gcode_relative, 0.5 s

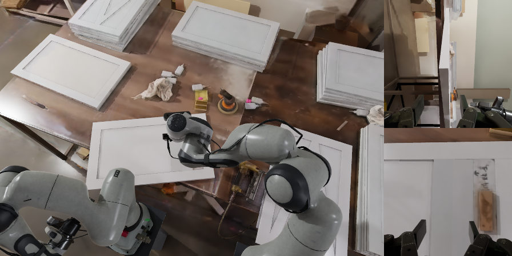R 408 229 139, 26 13 -96, 45 -89 0, 65. L -3 542 7, 100 -10 0, 0 0 100, 56. Camera -43 -15 1203, 44 17 -88, 36 -93 0

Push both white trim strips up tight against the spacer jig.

T1 G91 G1 X0.3 Y0.5 Z-0.6 A0.2 B0.3 C0.0 S64.3
T2 G91 G1 X0.0 Y0.0 Z0.0 A0.0 B0.0 C0.0 S54.9
